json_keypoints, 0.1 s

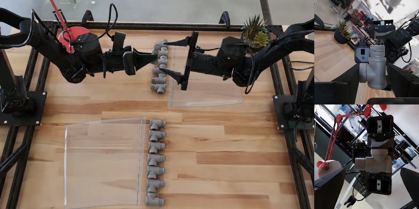R 118 -11 166, 19 98 1, -72 14 -68, 73. L 126 26 158, 18 -98 0, -69 -12 71, 35. Camera -289 18 749, 39 -1 -92, 1 -100 1
{"right": {"points": [96.0, -128.6, 165.0, 151.7, -17.3, 197.6, 85.1, -4.1, 134.7]}, "left": {"points": [104.3, 144.5, 157.0, 107.1, 23.1, 177.0, 144.9, 29.8, 138.2]}}

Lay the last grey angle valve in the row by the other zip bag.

{"right": {"points": [99.8, -105.0, 166.5, 156.5, 5.8, 199.3, 89.5, 19.6, 136.1]}, "left": {"points": [104.2, 144.4, 157.2, 119.0, 25.1, 164.8, 132.9, 27.6, 150.6]}}
